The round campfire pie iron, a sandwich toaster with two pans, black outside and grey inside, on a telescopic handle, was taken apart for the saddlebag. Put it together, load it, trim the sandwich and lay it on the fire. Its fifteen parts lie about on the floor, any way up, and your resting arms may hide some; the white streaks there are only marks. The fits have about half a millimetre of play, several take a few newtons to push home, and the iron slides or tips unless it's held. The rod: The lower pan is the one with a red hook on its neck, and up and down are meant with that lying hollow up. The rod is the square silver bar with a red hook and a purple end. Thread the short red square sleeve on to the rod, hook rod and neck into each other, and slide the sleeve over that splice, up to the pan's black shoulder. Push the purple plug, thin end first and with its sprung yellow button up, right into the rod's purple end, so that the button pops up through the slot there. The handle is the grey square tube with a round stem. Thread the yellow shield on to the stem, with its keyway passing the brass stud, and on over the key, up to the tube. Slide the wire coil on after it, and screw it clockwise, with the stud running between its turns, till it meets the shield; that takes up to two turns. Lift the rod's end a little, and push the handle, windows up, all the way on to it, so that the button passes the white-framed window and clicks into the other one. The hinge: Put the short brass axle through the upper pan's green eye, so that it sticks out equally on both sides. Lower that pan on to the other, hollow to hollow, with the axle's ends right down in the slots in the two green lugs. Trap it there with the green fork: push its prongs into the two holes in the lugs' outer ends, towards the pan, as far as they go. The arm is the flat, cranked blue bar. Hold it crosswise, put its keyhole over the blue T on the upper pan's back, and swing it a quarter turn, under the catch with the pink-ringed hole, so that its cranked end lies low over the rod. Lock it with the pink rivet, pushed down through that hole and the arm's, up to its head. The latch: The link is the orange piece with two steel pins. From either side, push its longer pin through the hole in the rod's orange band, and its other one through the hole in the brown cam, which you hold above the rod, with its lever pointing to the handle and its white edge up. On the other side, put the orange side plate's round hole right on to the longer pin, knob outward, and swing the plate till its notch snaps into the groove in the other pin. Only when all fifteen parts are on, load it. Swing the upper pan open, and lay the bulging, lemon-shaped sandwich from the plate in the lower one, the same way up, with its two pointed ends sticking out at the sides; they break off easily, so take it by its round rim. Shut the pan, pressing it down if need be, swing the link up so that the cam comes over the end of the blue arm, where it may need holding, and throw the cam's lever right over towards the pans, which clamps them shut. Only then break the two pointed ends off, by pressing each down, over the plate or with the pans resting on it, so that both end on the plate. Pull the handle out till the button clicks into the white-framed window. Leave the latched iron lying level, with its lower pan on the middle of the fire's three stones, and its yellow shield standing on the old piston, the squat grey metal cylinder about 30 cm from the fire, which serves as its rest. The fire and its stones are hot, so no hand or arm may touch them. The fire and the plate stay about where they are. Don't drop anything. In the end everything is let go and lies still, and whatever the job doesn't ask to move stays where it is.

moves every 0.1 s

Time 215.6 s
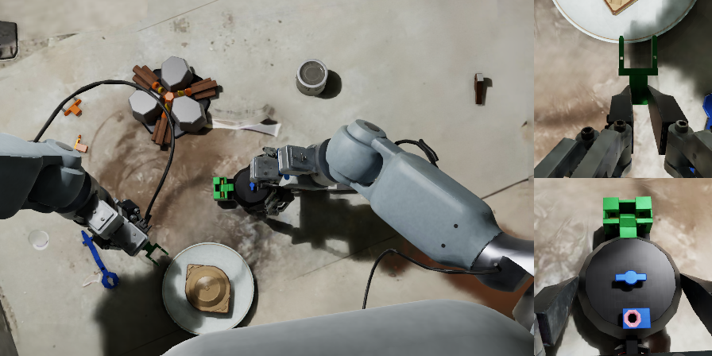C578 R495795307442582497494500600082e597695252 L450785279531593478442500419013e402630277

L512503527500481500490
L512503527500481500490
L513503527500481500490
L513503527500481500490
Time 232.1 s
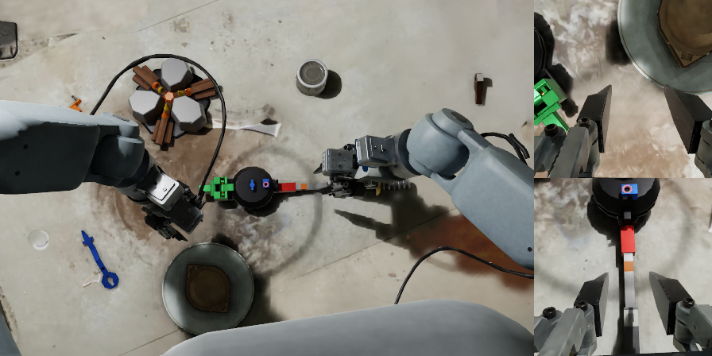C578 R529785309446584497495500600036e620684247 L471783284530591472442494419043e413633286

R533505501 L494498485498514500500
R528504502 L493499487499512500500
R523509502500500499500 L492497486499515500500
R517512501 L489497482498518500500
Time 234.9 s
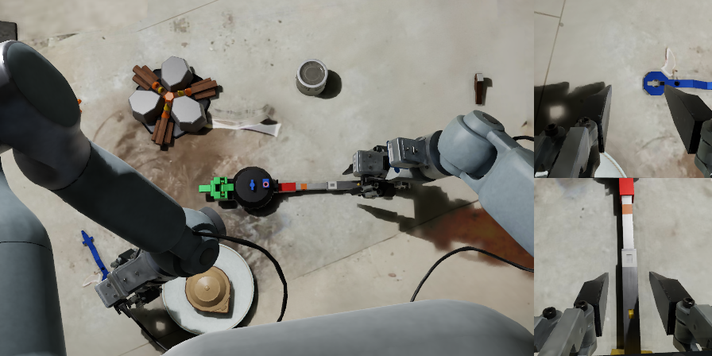C578 R541790310447585497495500600036e623681246 L438781257451585480446489584043e438638296

L493502498500518500500
L493502499500519499500
L495502499500519499500
L495501500501519500500
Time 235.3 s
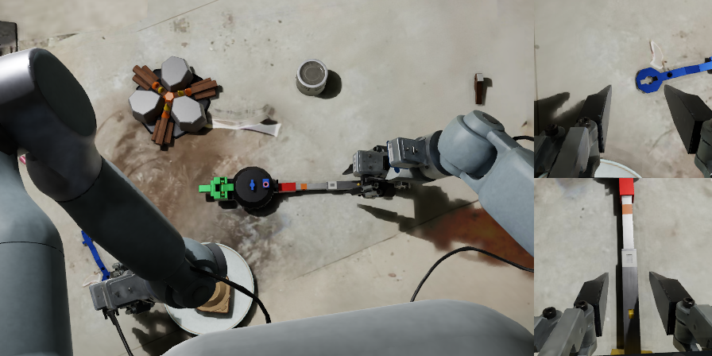C578 R541790310447585497495500600036e623681246 L436782258449586495471488595043e441641296

L498501500501519499500e504510498
L499501500500519499500e501510497
L498501499500518499500
L498502500501519499500
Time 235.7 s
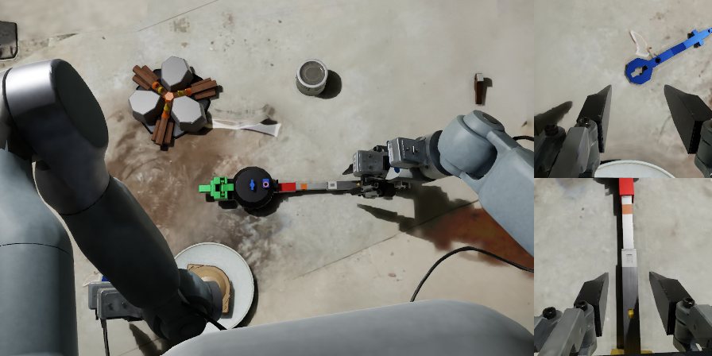C578 R541790310447585497495500600036e623681246 L437783259452587511499487599043e444645296

L497504501501519499500
L496506502501519499500
L494508503500512500500e497510496
L493509500499504500500e491508496
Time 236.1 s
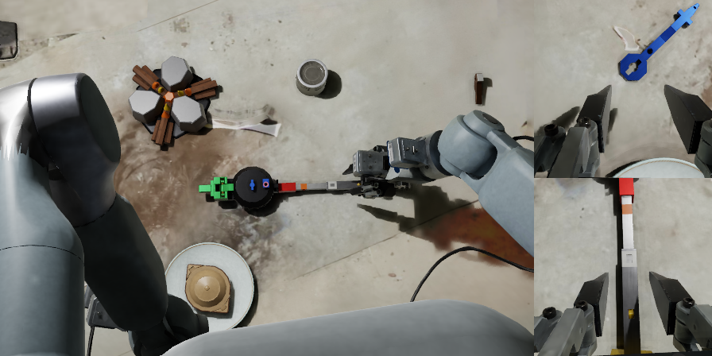C578 R541790310447585497495500600036e623681246 L437786260457588521520486597043e446649295

L493508504
L494507505
L494507504
L494507504501501501500
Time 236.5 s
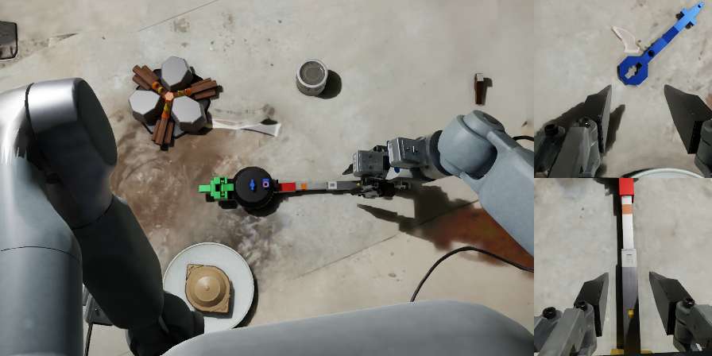C578 R541790310447585497495500600036e623681246 L435788260457588521520486597043e445650294

L494506504
L495504503
L497502503e494502498
L498501502e494501499
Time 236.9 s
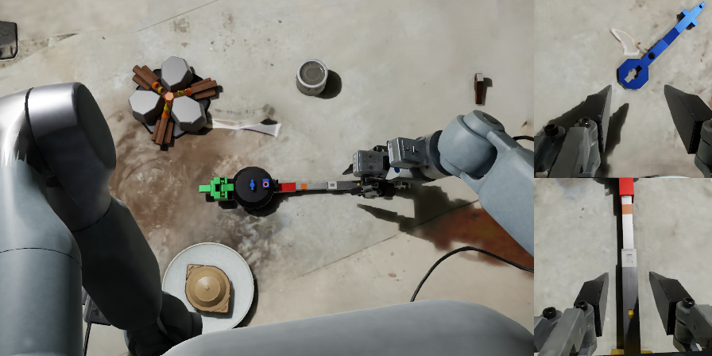C578 R541790310447585497495500600036e623681246 L434790261457588522521486597043e445651294

L497500501
L498500502
L498500502
L498500502
L498500502
L498500502
L499500502
hold
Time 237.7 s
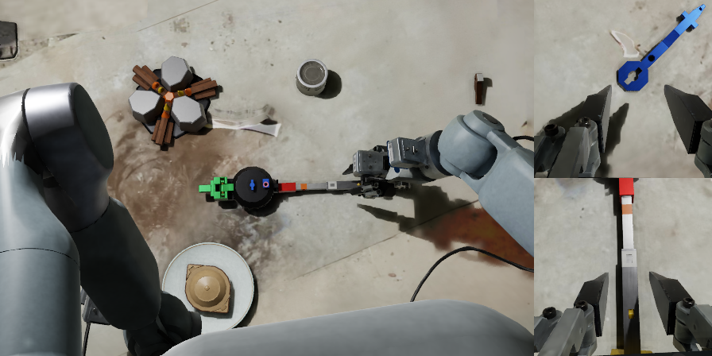C578 R541790310447585497495500600036e623681246 L434790261457587522521486597043e444652293

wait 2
L497508501
L496514501500501500500
L496513500
L496510501
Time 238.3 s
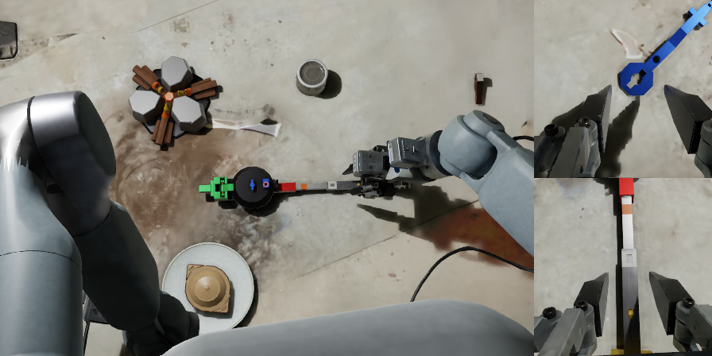C578 R541790310447585497495500600036e623681246 L433794261457587522521486597043e444654292

L497509503
L497507503
L497506502
L497507502
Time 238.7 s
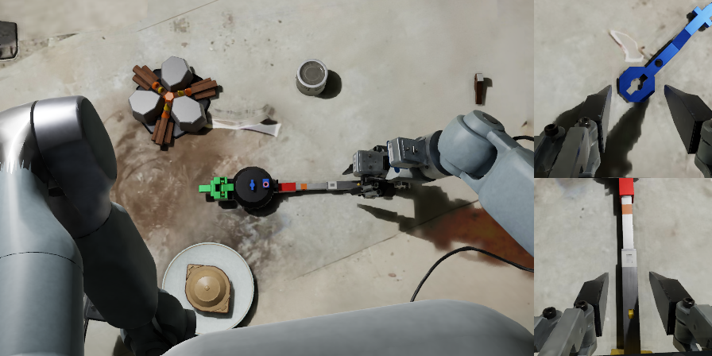C578 R541790310447585497495500600036e623681246 L431797262457587522521486597043e444656291

L497507502
L498504502
L500503501e495503498
L500503500e495503497
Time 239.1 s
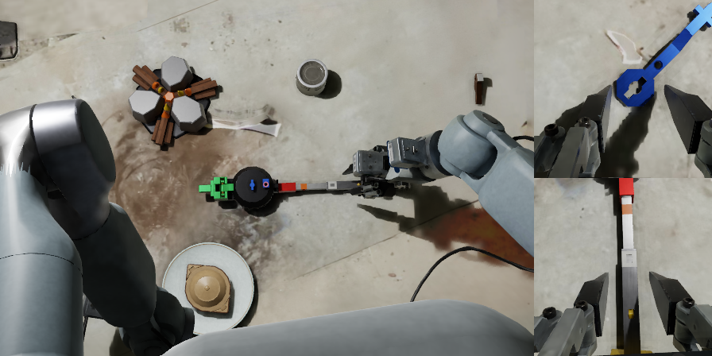C578 R541790310447585497495500600036e623681246 L430798263457587523522486597043e444656291

L499502499500500500460
L500501499500500500460
L500500499500500500470
L500500499500500500470
L500500499500500500470
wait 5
L500490500
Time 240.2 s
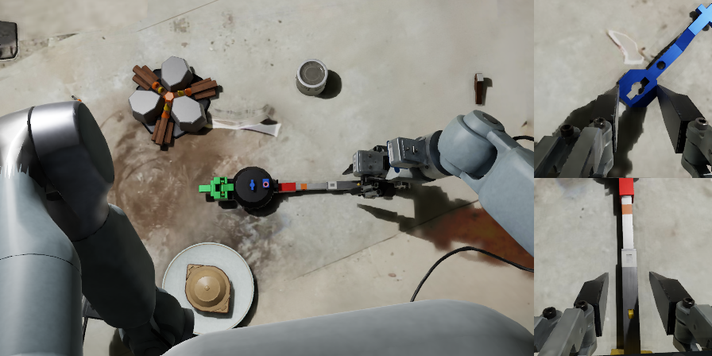C578 R541790310447585497495500600036e623681246 L430798263457587523522485597031e443656291

L500480500
L500473500
L501470499
L502470500500499499490
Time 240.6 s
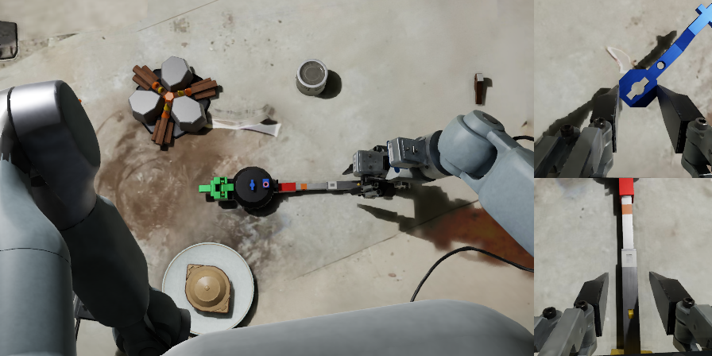C578 R541790310447585497495500600036e623681246 L430788263457587523521485597031e441648294

L504470501500497499490
L509469504500491499490e500468510
L515467508500486498490e500463511
L521471513501484497490
